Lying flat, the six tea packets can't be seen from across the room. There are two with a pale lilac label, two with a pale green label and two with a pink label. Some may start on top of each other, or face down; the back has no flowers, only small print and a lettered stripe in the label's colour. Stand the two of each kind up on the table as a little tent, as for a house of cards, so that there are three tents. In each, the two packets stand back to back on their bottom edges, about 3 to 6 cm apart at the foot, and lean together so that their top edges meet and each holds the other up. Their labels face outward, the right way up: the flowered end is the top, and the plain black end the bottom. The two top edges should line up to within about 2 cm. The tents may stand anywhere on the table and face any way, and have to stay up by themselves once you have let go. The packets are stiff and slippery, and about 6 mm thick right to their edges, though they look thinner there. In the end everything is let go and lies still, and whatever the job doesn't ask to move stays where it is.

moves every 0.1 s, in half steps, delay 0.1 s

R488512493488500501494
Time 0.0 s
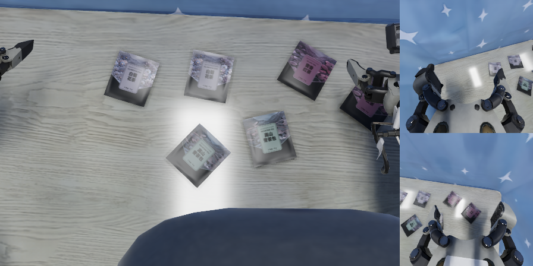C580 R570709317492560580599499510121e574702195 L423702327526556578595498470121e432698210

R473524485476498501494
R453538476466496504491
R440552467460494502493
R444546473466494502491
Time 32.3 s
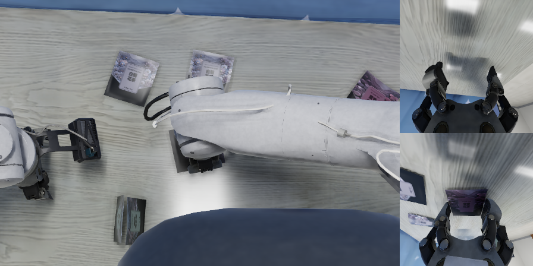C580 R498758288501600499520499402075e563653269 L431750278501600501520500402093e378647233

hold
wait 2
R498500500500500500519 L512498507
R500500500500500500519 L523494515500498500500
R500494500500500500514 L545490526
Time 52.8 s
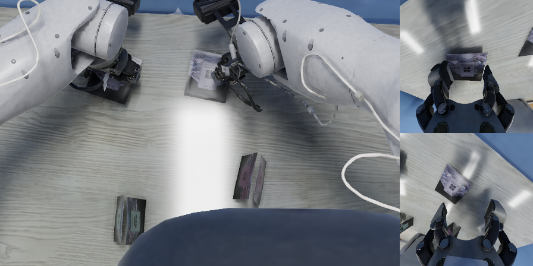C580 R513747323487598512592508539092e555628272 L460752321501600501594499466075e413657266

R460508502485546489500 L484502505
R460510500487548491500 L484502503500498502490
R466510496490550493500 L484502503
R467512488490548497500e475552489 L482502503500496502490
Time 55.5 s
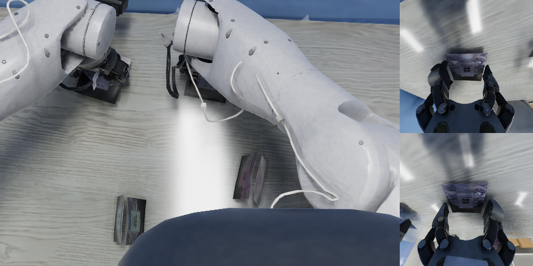C580 R503759319500600500597500477076e541652266 L456753322500600501595500468075e411657265

R500502498500500500488
R502502498500500500489
R502502498500500500489
hold
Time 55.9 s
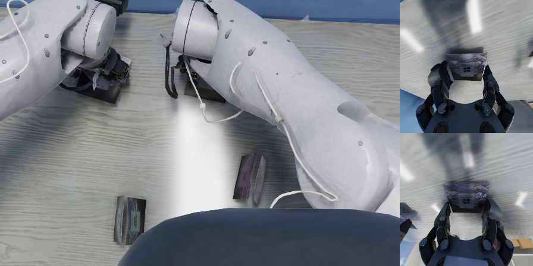C580 R502759319500600501597500477076e541652266 L456753322500600501595500468074e411657265

hold
hold
R502496498 L512494499504506496490
R502490498 L522488499510512491490
R502472500 L534484496515520487490
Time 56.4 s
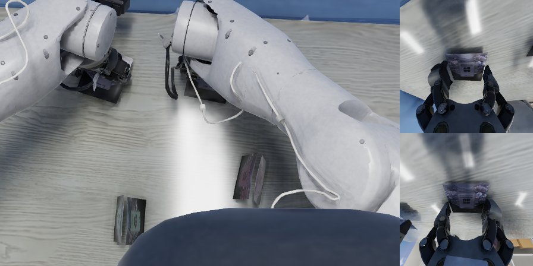C580 R502758319500600500597500477075e543650267 L458751322503600505593499464074e409657264

R502458504 L540482490519524483490
R514462505504494504490 L541482484521526481490
R528474505508488508490 L539484482521524481490
R550472501513480513490 L537486480521524481490
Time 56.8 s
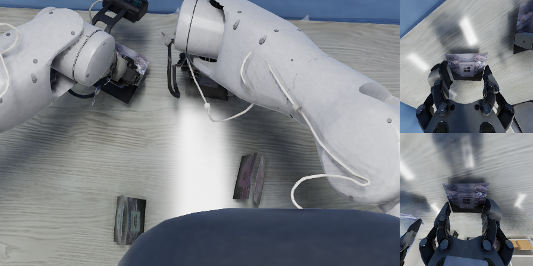C580 R505752319498600503598503482075e551641270 L467747321518596519585494448074e402656260

R564464503517474519490 L535486478519524479490
R570460500521472521490e626436505 L531488478519524479490
R568462496523470523490 L529490478519524479490
R556468491523468525490 L529492476519524477490
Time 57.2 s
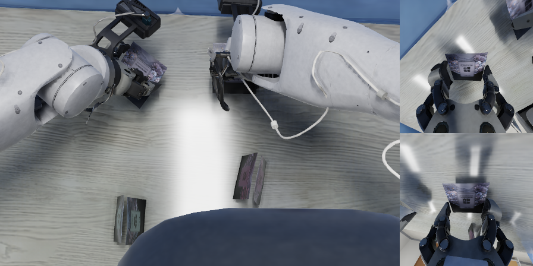C580 R517745319477596519597521510075e573629272 L476742318541586530571491430074e395655253

R554472491525466523490 L527494477517522477490
R543478488525466525490 L525498475517522479490
R537480486525466525490 L525500475517524477490
R529486482525466525490 L525502473515524477490
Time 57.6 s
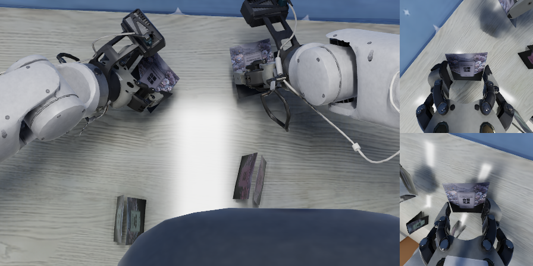C580 R523740317457586527587532537075e588625268 L482740315559574532557490418074e392656249

R521490483525466525490 L521504477515524477490
R513496481525466525490 L525506479513524477490e503524486
R509500479527466527490 L523510481513524477490e510528491
R503504480527468527490 L531506482513524475490
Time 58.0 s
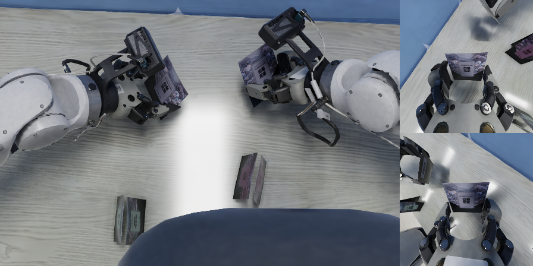C580 R524738314431566528562536569075e596630265 L488738311579556526536492407074e393660248

R499508480525468525490 L529508482511524477490
R491512478527466525490 L531512482509526477490
R487516479529466526490 L531516484509526477490
R479520477529468526490 L533518486509526477490
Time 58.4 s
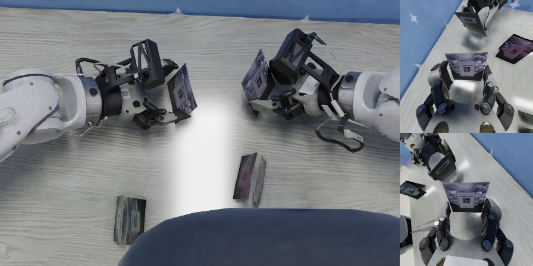C580 R521739310413545520535527590075e596641264 L495739308591538513516495401074e400665251

R473520477529468524490 L535518486507526480490
R467524478531468524490 L534520490505524482490
R465528480533470524490 L532516494505522484490
R467532482529478516490 L524514499503518490490
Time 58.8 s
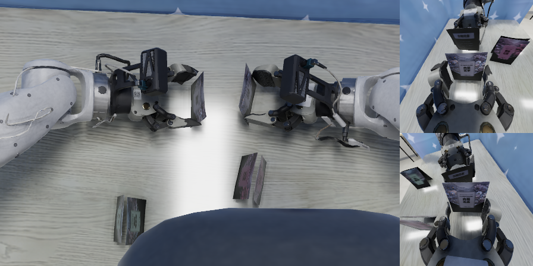C580 R516741306404526509512511599075e590654263 L501741306597525500500498400074e411670255

R473530489524486509490 L518514499504514492490
R484516495514492503490 L510510499502506496490
R494506498 L504508498
L500504498
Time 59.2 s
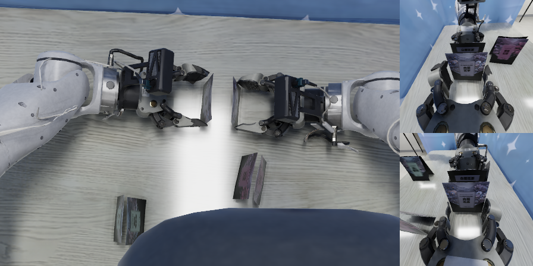C580 R513745305403522505506500600075e584663262 L504742306598521495494500400074e419673258

L500504498
L500504498
L500504498
L500504498
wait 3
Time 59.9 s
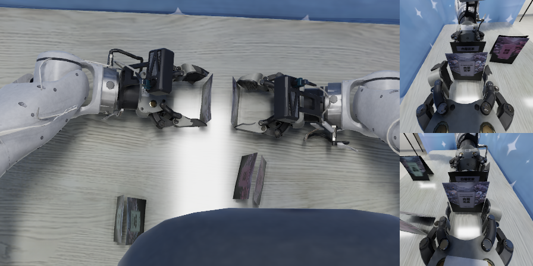C580 R513745305403522505505500600075e584663262 L503742306597522494494500400074e420673258

hold
R498506500 L504504498
R494514500 L508512498
R490520499 L510518495502500502490
R490518497498500500490 L508518498
R492516496 L506518498
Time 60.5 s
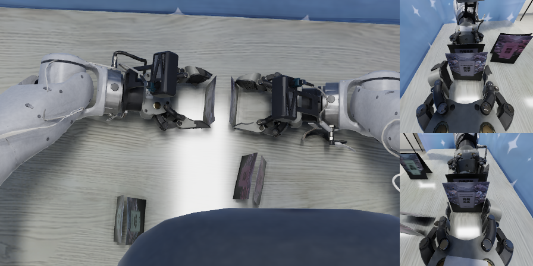C580 R512748305403522506506500600075e582666261 L505745305597523494494501400074e422674258

R494516498 L504516500
R496514498 L502514498
R496512496 L500510498
R498512494 L498510496
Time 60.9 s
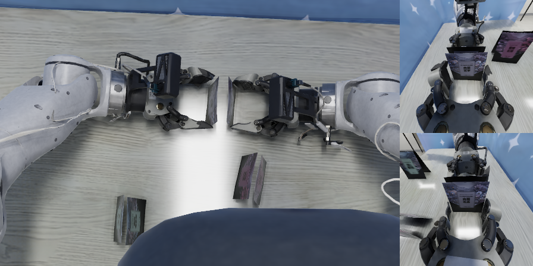C580 R511749306402521506506500600075e580669260 L506746306598522495494501400074e425675258

R500510494 L498510496
R500510494 L496508496
R500510494 L496508496
R502508494 L496508496
R502508492 L496508496
R500500500500500500490 L500500500500500500490
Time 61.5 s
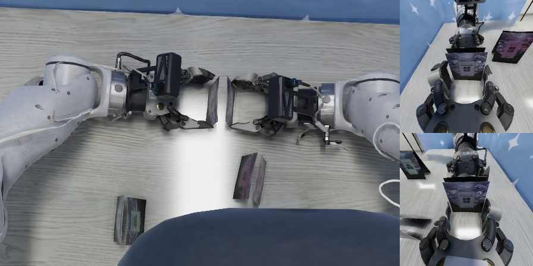C580 R511749306402521506506500600075e579669260 L506746306598522495495501400074e426675258

hold
hold
hold
hold
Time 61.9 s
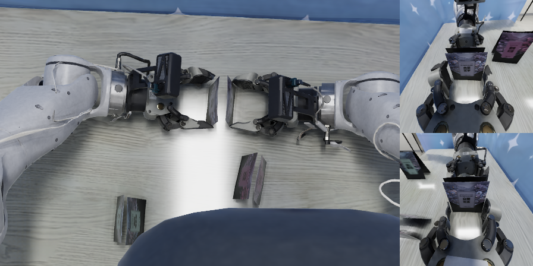C580 R511749306402521506506499600075e579669260 L506746306598522495495501400074e426675258

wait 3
R500500498500500500514 L500500500500500500514
R500500498500500500511 L500500500500500500513
R500500500500500500508 L500500500500500500510
hold
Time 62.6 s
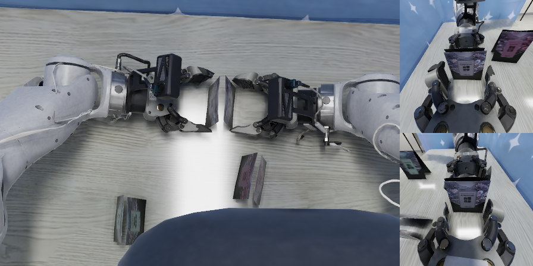C580 R511749306402521506506500600085e580669260 L506747305597522494494501400086e425675258

L500498502
L500498502
hold
R502498500500500500508 L498496502500500500507
R504498500500500500508 L496496502500500500507
R514496501500500500505 L486494503500500500505
